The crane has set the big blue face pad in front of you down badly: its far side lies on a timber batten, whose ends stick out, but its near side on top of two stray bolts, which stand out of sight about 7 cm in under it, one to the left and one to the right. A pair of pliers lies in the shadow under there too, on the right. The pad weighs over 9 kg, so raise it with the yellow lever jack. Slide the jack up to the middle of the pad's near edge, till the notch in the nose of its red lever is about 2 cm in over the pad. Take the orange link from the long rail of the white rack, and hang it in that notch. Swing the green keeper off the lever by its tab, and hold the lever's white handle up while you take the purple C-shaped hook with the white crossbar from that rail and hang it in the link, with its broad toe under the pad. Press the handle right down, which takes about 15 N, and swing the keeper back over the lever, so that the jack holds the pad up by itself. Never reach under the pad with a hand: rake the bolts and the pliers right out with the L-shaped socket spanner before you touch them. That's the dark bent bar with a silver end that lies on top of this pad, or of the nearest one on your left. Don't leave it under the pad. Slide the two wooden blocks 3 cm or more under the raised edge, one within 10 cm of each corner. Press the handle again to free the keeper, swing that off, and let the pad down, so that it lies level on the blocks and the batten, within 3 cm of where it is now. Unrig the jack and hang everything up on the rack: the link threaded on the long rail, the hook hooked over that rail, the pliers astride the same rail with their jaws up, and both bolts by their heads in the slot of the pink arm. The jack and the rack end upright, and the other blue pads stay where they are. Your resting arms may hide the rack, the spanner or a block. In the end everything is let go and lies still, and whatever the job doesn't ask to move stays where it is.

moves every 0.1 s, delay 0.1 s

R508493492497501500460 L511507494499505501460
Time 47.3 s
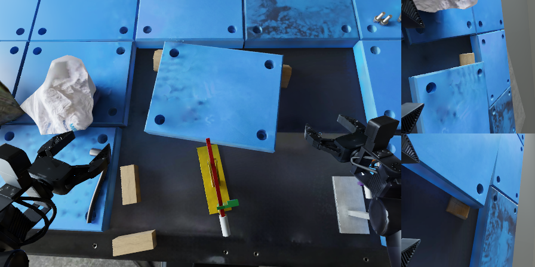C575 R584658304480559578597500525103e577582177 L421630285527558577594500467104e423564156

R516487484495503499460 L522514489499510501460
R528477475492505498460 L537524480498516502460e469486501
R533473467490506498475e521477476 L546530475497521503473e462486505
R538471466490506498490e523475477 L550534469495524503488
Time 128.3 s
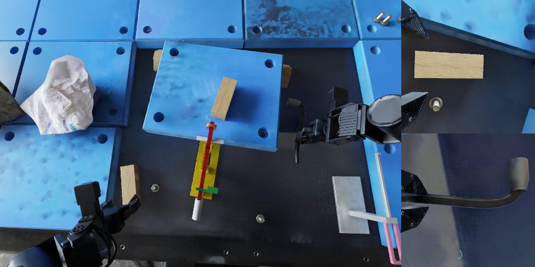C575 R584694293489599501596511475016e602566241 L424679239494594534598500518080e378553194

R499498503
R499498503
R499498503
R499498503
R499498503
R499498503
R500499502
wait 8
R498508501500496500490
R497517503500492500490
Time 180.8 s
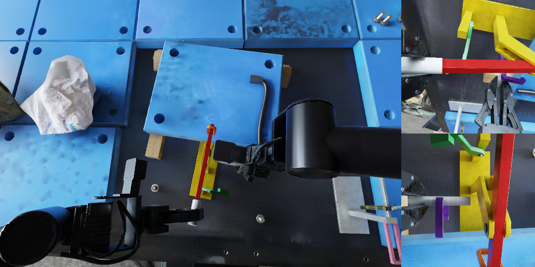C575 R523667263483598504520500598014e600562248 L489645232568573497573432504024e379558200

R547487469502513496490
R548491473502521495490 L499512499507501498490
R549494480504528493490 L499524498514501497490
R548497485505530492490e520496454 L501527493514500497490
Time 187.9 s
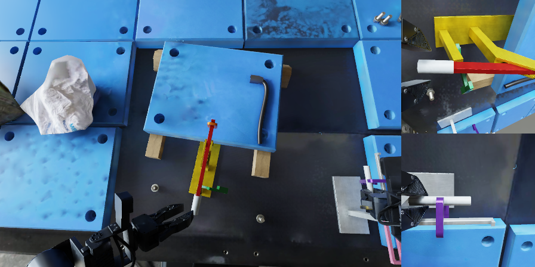C575 R620665245538591519592462498014e629531209 L477667232572564527569437464044e385560186

R501510499 L460502522498518524500
R498507499 L462502530498519524500
R499503499 L463501535499519524500
L466503536500518524500e507519527
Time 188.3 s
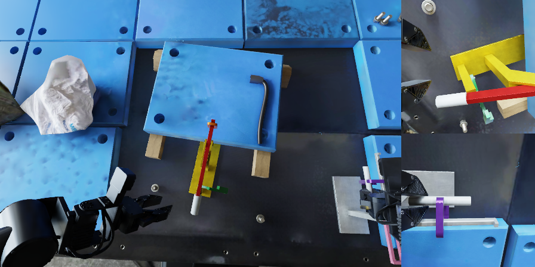C575 R621668245538590519592462498014e628533208 L457669238545589503576464446044e377556203

L471504535500518524500e517532526
L483510530500517523500
L492517526500517522500
L502520517500515519500
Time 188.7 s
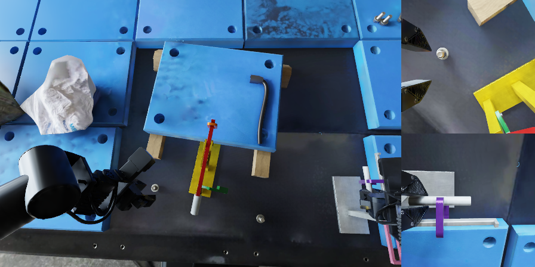C575 R621668245538590519592462498014e628533208 L445674245512599493569487429044e384566213

L509520512500513515500
L509515505499509510500
L506510504499505506500e518510520
L502504503500502503500e507502514
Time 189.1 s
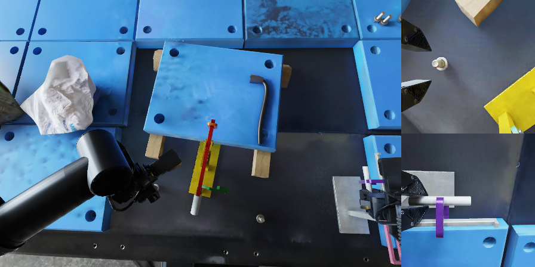C575 R620668245538590519592462498014e628533208 L446682247490599491558499419044e398580222

L499501504
hold
hold
hold
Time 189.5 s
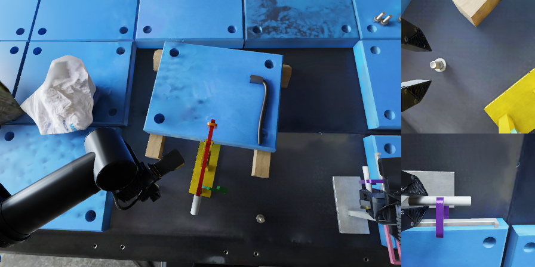C575 R620668245538590519592462498014e628533208 L446682248489599492557500418044e399580224

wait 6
R500500500501499500514
R500500501501499500513
R494488499499500500511
R487475499
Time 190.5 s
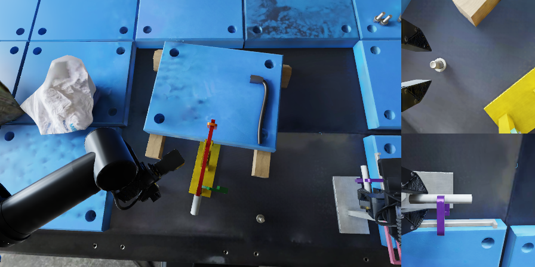C575 R620668245538590520592462498023e628533208 L446682248489599492557500418044e399580224

R473471508501501501500
R462473512501501503500
R449478518501501505500
R445481522501502505500
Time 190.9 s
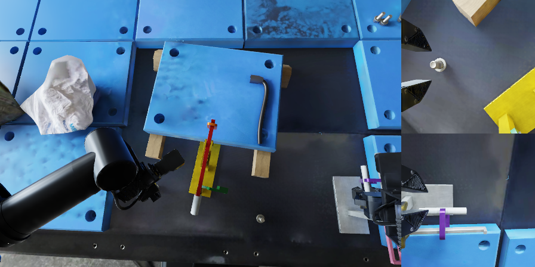C575 R608657247536591519593463497026e629530209 L446682248489599492557500418044e399580224

R439483525502502506500
R440483526502502506500
R439483525502502506500
R440483525502502506500
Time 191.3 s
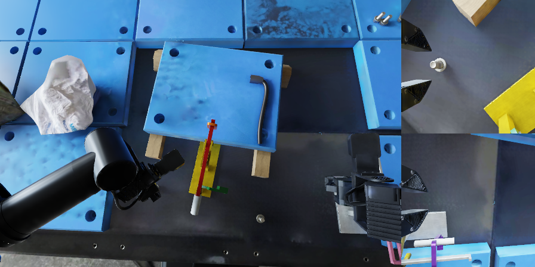C575 R582650257531593519595470492026e625542213 L446682248489599492557500418044e399580224

R439483524501502506500
R440483524502502506500
R439483525502502507500e473544514
R440484523501502506500e478519547
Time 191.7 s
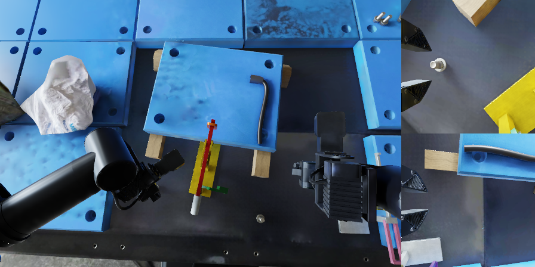C575 R558643265524595518597478489026e618555222 L446682248489599492557500418044e399580224

R442487525502503506500
R445487528502501504500e474485585
R446487533503501504500e466490573
R450490534504500504500
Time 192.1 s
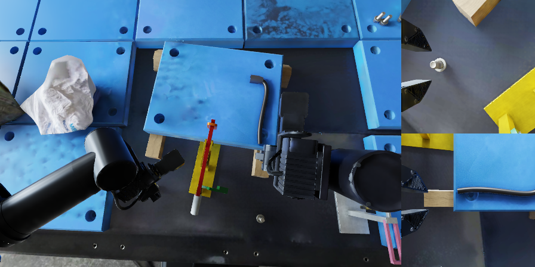C575 R537640272517597517598486484026e609558241 L446682248489599492557500418044e399580224

R452496528502501504500
R452498525501502505500e464504532
R453499526501503505500e464502529
R454499527501502505500
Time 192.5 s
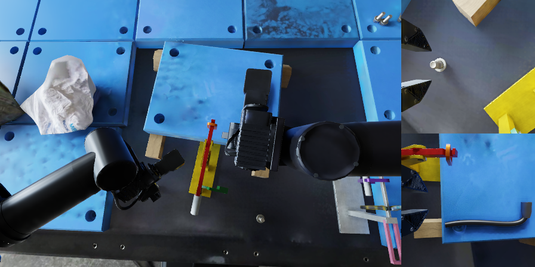C575 R515639285510598519598494480026e593560258 L446682248489599492557500418044e399580224

R459500523501502504500
R466499519501502504500
R477500512500501503500e481492516
R486499509e487487516
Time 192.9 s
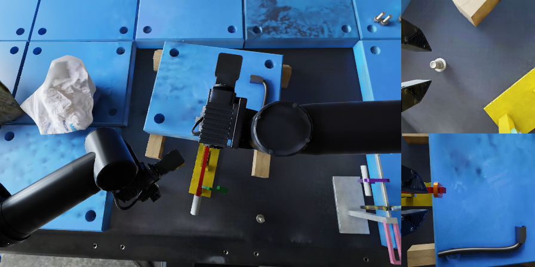C575 R502639291505598520597499478026e582561264 L446682248489599492557500418044e399580224

R495498507
R498499502
hold
hold
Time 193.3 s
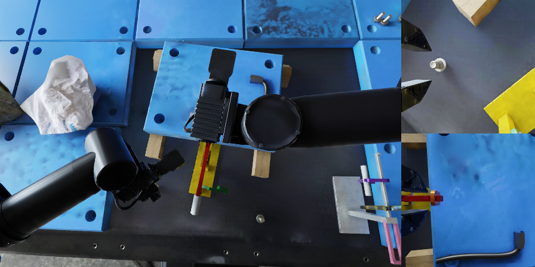C575 R499639293505598520597500478026e579558267 L446682248489599492557500418044e400580224

hold
R500500500500500500526 L497514499500500500496
R500500500500501500526 L494528498
R499515504500500500519 L489529496
R499531507500499500507e491499504 L491526498
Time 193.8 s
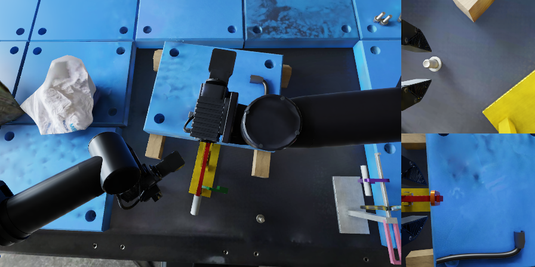C575 R499640295504598521597501477050e578558267 L445691248490599492558500418042e400580226

R501536506e490500504 L494520499e502499511
R502532508 L497514498e502499510
R502524505 L496506502
R502518501 L497502502
